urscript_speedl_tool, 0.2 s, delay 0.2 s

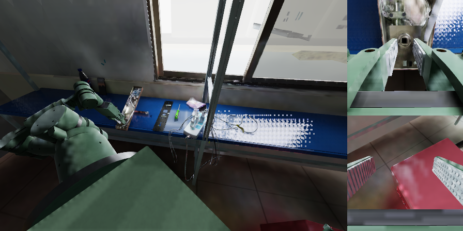R 732 763 61, 52 70 49, 68 1 -73, 85. L -357 535 583, 8 92 38, 98 0 -20, 25. Base. Head 46 40. Camera 575, -1 64 77, 100 1 0

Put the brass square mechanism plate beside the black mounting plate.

speedl(in_tool([0.000, 0.000, 0.000, 0.00, 0.00, 0.00]), a=5) # right
rq_move(0) # right
speedl(in_tool([-0.003, 0.011, -0.001, 0.00, 0.00, 0.00]), a=5) # left
rq_move(178) # left
set_base([0.000, 0.000, 0.00])
set_head([0.00, 0.00])
